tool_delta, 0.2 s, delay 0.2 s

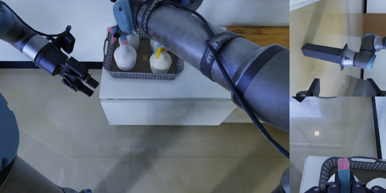R -93 538 537, -51 86 -6, -7 3 100, 14. L -152 545 309, 79 42 -44, 42 -90 -12, 71. Camera 1174, 1 89 46, 100 -1 0

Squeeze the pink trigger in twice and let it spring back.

R485501522500500500489 L500500500500500500501
